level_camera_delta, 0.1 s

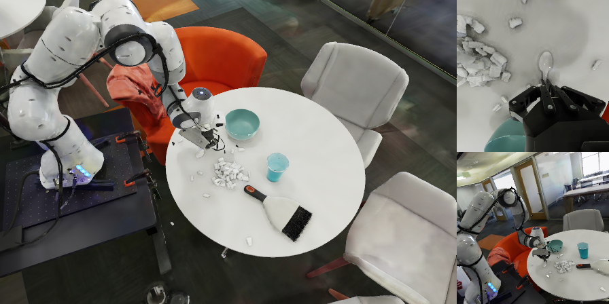R -86 1049 744, 0 100 1, -81 -1 59, 9. Camera 1062, 1 83 56, 100 -2 0

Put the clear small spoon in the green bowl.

R503467500498501500491
